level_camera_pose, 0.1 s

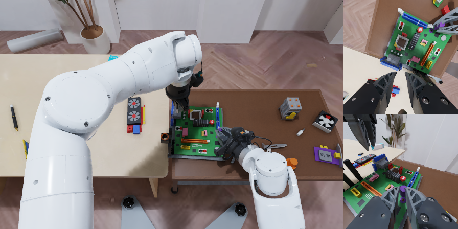R 178 742 372, -39 50 78, 89 -2 46, 13. L 18 678 439, 0 100 0, 34 0 -94, 26. Camera 814, 0 86 51, 100 0 0
R544686343461550578589498546013 L504670360500600500534500406026

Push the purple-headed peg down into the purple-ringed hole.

R545687343461549578589499546000
